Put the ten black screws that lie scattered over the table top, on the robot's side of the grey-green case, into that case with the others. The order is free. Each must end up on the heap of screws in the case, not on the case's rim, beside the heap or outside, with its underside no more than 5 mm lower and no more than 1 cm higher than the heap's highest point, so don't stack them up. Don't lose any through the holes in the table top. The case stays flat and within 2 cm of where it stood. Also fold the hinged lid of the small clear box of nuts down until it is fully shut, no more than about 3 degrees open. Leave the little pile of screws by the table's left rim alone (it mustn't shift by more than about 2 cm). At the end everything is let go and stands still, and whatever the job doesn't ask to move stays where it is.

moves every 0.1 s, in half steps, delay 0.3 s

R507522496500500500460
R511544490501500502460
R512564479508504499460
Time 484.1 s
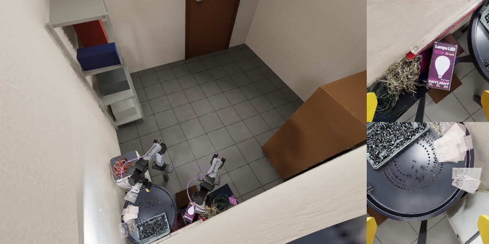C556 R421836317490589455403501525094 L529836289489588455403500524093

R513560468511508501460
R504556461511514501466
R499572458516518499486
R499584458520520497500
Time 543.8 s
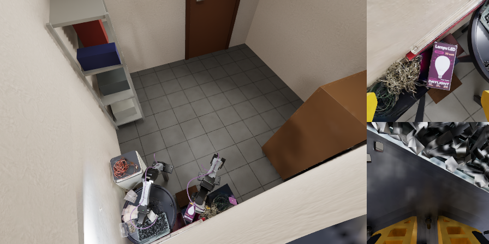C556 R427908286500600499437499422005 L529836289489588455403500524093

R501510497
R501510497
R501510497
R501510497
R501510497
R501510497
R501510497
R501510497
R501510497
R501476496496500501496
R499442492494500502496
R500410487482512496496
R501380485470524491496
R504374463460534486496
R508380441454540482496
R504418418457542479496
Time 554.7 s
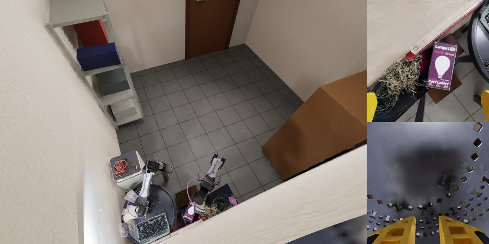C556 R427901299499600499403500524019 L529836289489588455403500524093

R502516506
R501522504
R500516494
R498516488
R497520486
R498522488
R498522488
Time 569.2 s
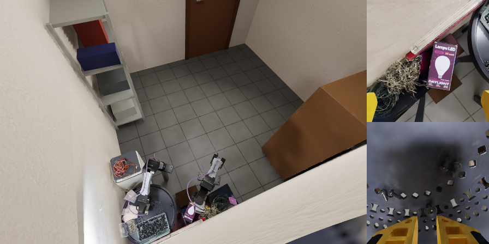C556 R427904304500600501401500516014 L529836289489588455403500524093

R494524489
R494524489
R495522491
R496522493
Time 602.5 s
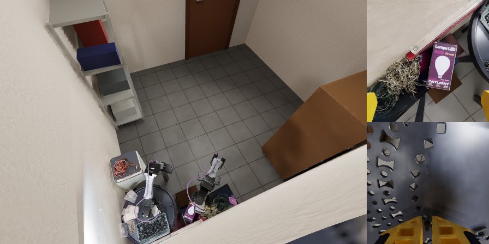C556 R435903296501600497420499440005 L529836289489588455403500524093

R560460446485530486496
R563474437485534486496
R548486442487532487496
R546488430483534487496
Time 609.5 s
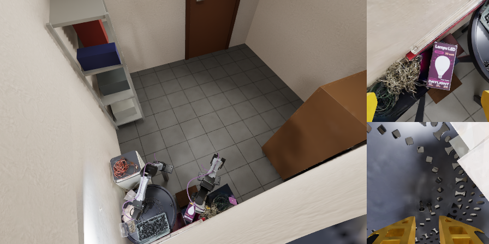C556 R420901292499600499417500555019 L529836289489588455403500524093

R504492505
R504492505
R504492505
R503490503
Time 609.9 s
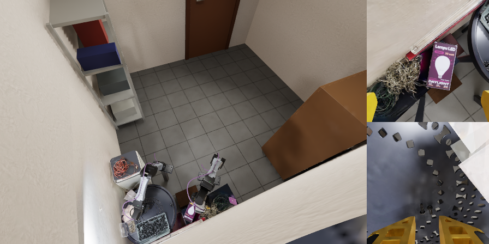C556 R419901292499600499416500555019 L529836289489588455403500524093

R503490503
R503490503
R503490503
R503490503
R504490505
R503492503
R503492503
R503492503
R503492503
R503492503
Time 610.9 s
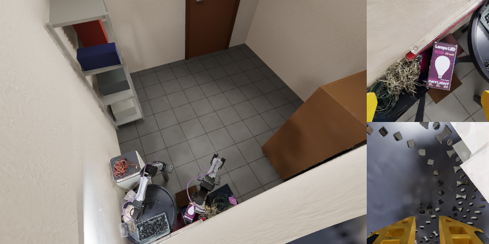C556 R419901292499600499416500554019 L529836289489588455403500524093

R503492503
R503492503
R503492503
R501492502
R500492500
R499492498
R499492498
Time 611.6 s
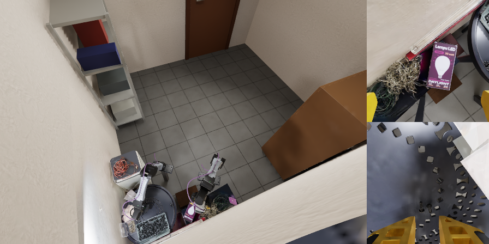C556 R420901293499600500416500554019 L529836289489588455403500524093

R499504498
R499514498
R499520498
R499520496
R497522491
R496524489
R496526489
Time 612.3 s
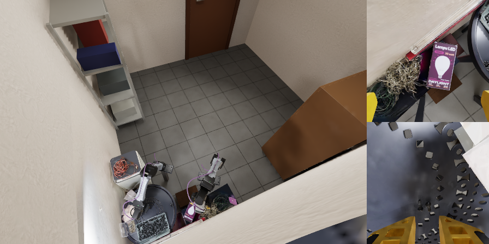C556 R420902294500600501416499554019 L529836289489588455403500524093

R497526491
R497526491
R497528491
R497526492
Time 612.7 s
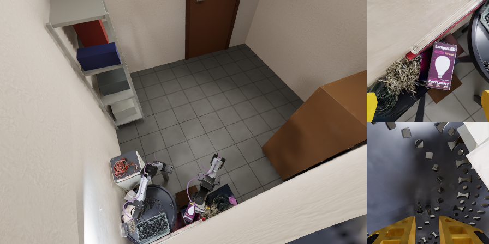C556 R420904294499600500416499554019 L529836289489588455403500524093

R497526491
R497526492
R497524492
R498524494
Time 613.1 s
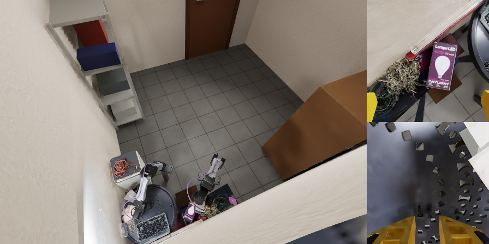C556 R420904294499600500416500554019 L529836289489588455403500524093

R498522494
R498522494
R498522494
R498522494
R498522494
R499520496
R499512496
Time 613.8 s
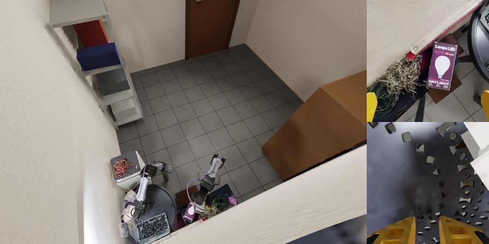C556 R420905293499600499416500554019 L529836289489588455403500524093

R499506498
hold
hold
hold
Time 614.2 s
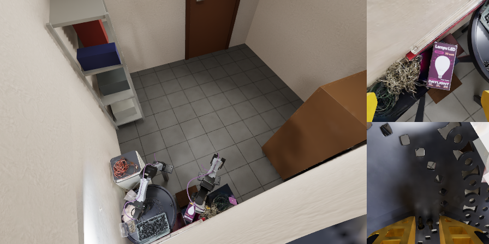C556 R420908293499600499416500554019 L529836289489588455403500524093

R499500498500500500482
R499500498500500500482
R500500500500500500493
R499500498500500500493
R499500498500500500493
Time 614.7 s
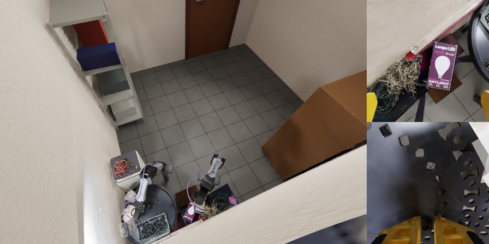C556 R420907293499600499416499554008 L529836289489588455403500524093

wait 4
R500466494496500499493
R499432492492500501493
R506398485489498499493
R513370481484494497493
R529386461484494495493
R544412447487496494493
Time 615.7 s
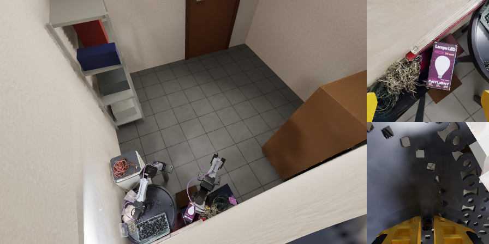C556 R419905292499600499416499554008 L529836289489588455403500524093

R546444453491498492493
R544470449495500491493
R539492447499502490493
R532494451499504490493
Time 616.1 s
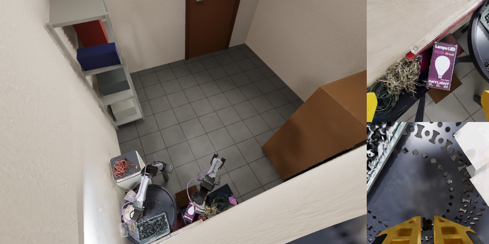C556 R422893284497600491413502550008 L529836289489588455403500524093

R535488442495502491493
R538480437493502492493
R532480443493502492493
R530502456493504492493
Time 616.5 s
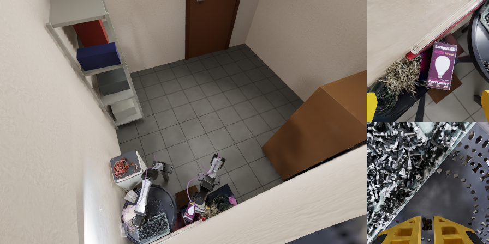C556 R427893273499599488412505547008 L529836289489588455403500524093

R523518475497504491493
R520526477496504493493
R516526473494504494493
R514514472492504494493
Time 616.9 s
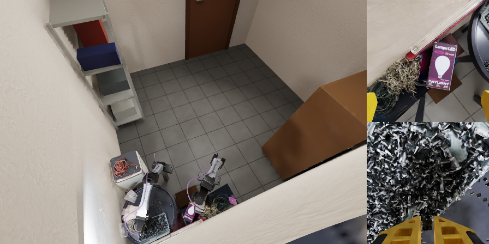C556 R431893265500599485411507545008 L529836289489588455403500524093

R508512478492504494493
R501512485494504496493
R497514491494504496493
R494516494497506497493
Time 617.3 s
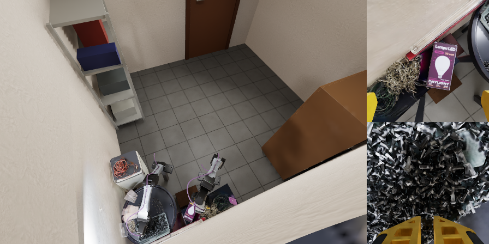C556 R432898263501599485411508545008 L529836289489588455403500524093

R492518496497506497493
R490516495496506499493
R488512496497506499493
R490506495497506499493
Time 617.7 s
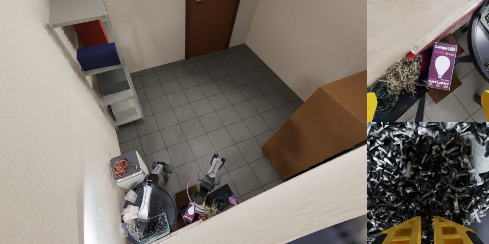C556 R432900262501599484411508545008 L529836289489588455403500524093

R490506495497506497493
R492506496497506497493
R492506496497506497493
R494506496497504497493
R492506496497504497493
R492506496497504497493
R493506498
R493506498
R493506498
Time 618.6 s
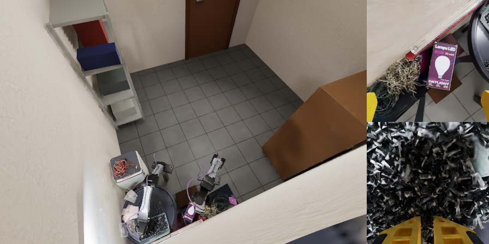C556 R432901262501599483411508545008 L529836289489588455403500524093

R493506498
R493506498
R495506497
R495506497497504499514
R495506497497504499507
R493504498497504499505
R490506501
R492504503
R492504503
R492506503
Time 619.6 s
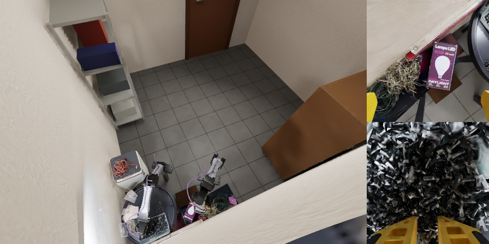C556 R433901261502598482411510545015 L529836289489588455403500524093

R491470497497504499500
R491436491494504500500
R487410492480508511500
R484392495466510520500
R465390508457512529500
R446372501444512535500
R422374488435512539500
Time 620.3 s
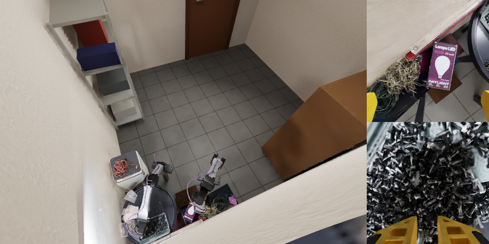C556 R432898262500598480411509545015 L529836289489588455403500524093

R404388485432514542500
R392406487432514544500
R380410489432514544500
R378404488431514546500
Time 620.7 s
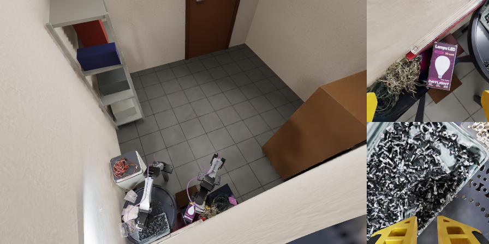C556 R427889266486592462412506546015 L529836289489588455403500524093

R381392485427512547500
R382388482426512550500
R384388482426512550500
R412392477437508540500
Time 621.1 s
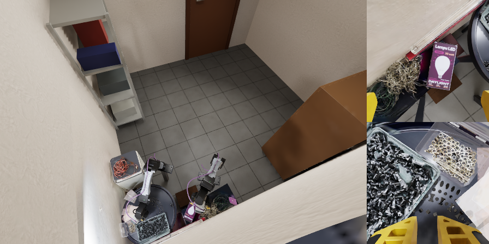C556 R412890271471579446414502550015 L529836289489588455403500524093

R427408470444508535500
R439418463448506534500
R442438467453506530500
R445460474462508525500
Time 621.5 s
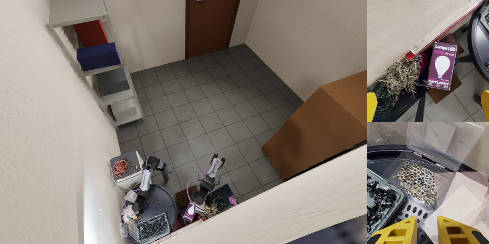C556 R400888271459562434415500553015 L529836289489588455403500524093

R451468480469508521500
R463462479474506517500
R471456476477504514500
R473456475480504511500
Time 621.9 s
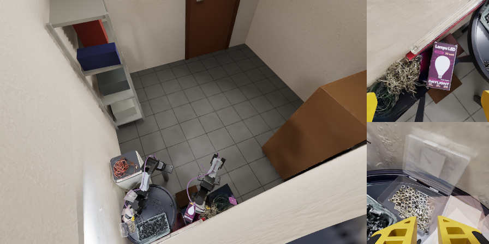C556 R396889268454550427415499553015 L529836289489588455403500524093

R475460475482504508500
R476460472484502508500
R476454466482502508500
R476446466480502509500
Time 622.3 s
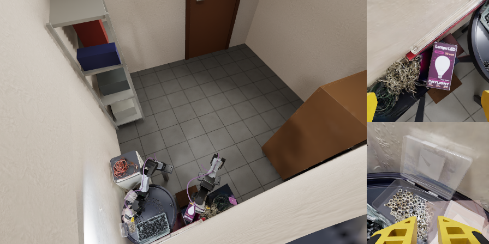C556 R395890267453547426415499553015 L529836289489588455403500524093

R477440470480502509500
R479440475480502509500
R480440477480502509500
R480442477480502509500
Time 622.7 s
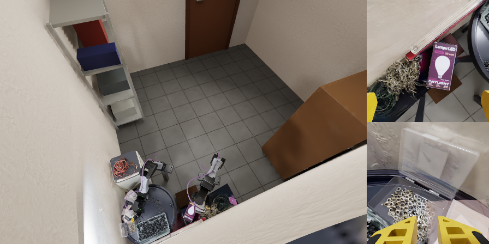C556 R394892266453548426415499553015 L529836289489588455403500524093

R480442477482502508500
R480444477482502508500
R482444479482502508500
R482444479482502508500
R480444479482502508500
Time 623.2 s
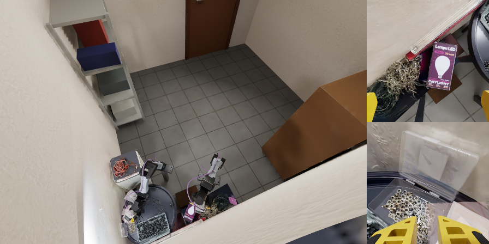C556 R394892265453547425415499553015 L529836289489588455403500524093

R480444479482502508500
R480444479482502508500
R480444479482502508500
R480444479482502508500
R483450480483502506500
R485462488487502504500
R492478494492502503500
R496486499
R497488499
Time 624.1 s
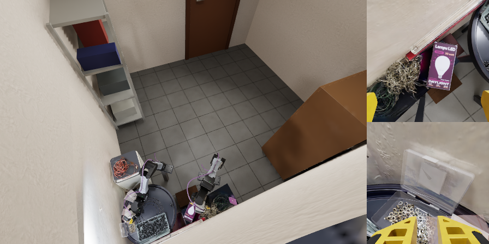C556 R392887263451541423415500553015 L529836289489588455403500524093

R497490499
R497490499
R497490499
R497490499
R497490499
R497490499
R497490499
R498492501
R498492501
R498494501
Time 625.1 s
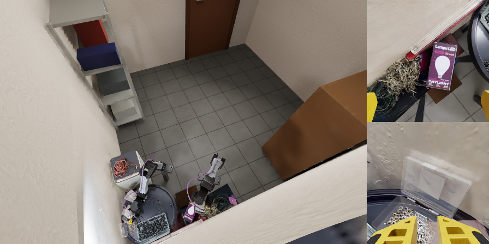C556 R392886262451540422415500553015 L529836289489588455403500524093

R498494501
R490506508500498500540
R479518513501496497540
R479526507501496497540
R489538499503496497539
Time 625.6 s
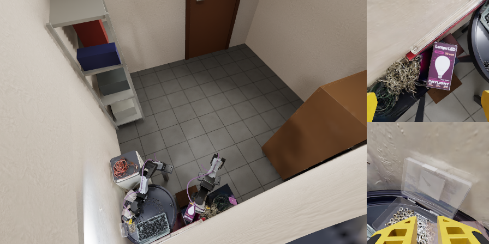C556 R392886262451540422415500553033 L529836289489588455403500524093

R503546489505492496530
R507542483503492497511
R506530481502492499500
R504522480500492500500
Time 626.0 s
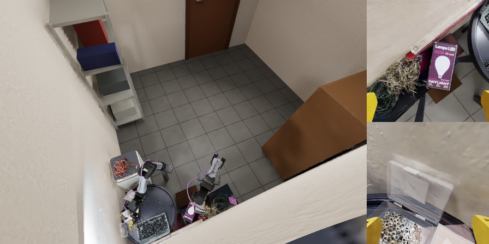C556 R387887264449539424417501556088 L529836289489588455403500524093

R502520480500494500500
R502522480502494499500
R504522486501494497500
R508514485502494499500
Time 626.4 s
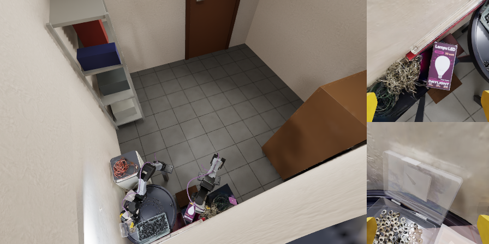C556 R386891261450540423416500555093 L529836289489588455403500524093

R511506482500494500500
R511506484500494500500
R513510487502494499500
R511518494504494499500
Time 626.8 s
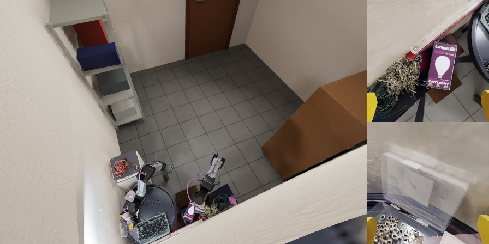C556 R385892260450539423416500555093 L529836289489588455403500524093

R511518496506494498500
R511518496504494499500
R511520496506494498500
R511518494504494499500
R511518494504494499500
R513518494506494498500
R513518494504494499500
R511518494504494499500
R511518496504494499500
R511518496504494499500
R513518494504494499500
R511518494504494499500
R511518496504494499500
R511518496504494499500
R513518494504494499500
R513518494504494499500
R513520494506494498500
R511518496504494499500
R511518496504494499500
R511518496506494498500
R511520496506494498500
R511518494504494499500
R521524482504494499500
R532528468504494501500
R528528465504494499500
R521522470
R518516479
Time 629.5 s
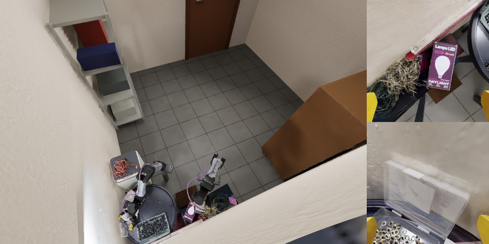C556 R385891258450538422416501554093 L529836289489588455403500524093

R522516478
R530516475
R537514473501494497500
R549508484501492497500
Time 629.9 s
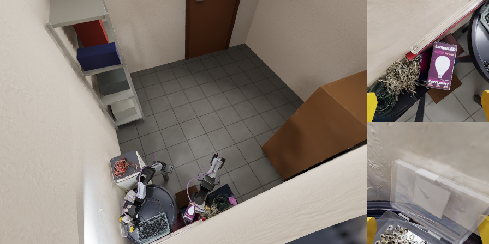C556 R386892255449538423416499555093 L529836289489588455403500524093

R561502494501490496500
R569496504503488495500
R578490512502488493500
R568484520508486491500
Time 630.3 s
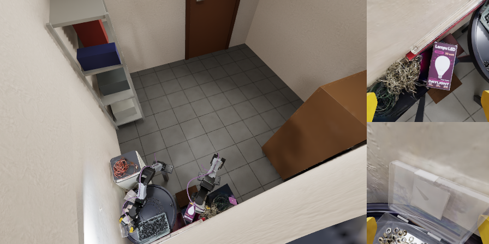C556 R387892254446537425418498557093 L529836289489588455403500524093

R553478525511486490500
R530464515513486489500
R518452509516488491500
R511454501521488487500
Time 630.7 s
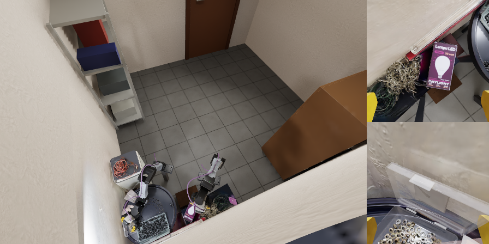C556 R391890256447538424418497557093 L529836289489588455403500524093

R509450491524490484500
R520478485527494480500
R532514483532498477500
R541540484532502475500
